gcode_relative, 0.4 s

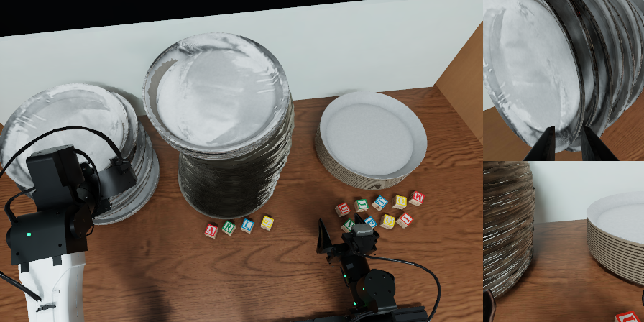R 243 -235 176, 99 6 -8, 6 -100 -6, 92. L 344 316 340, 64 26 -72, -67 -25 -69, 19. Camera 54 11 912, 46 -3 -89, -10 -99 -2

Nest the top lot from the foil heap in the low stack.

T2 G91 G1 X14.3 Y11.6 Z-26.0 A0.2 B0.2 C2.3 S20.0
